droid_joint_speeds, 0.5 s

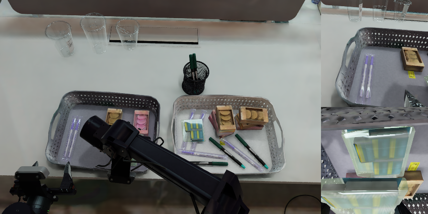R joints 58 137 131 -73 21 -118, 318 99 96, 38 -4 -93, 9 100 -1, 64. L joints 2 3 1 -11 2 -3, 240 304 120, 97 0 -24, 1 -100 6, 88. Camera 16 5 870, 49 0 -87, 3 -100 1

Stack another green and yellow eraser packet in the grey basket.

[0.03, 0.04, -0.24, 0.29, 0.01, -0.04, 0.35, 0.00, 0.00, 0.00, 0.00, 0.00, 0.00, 0.00]
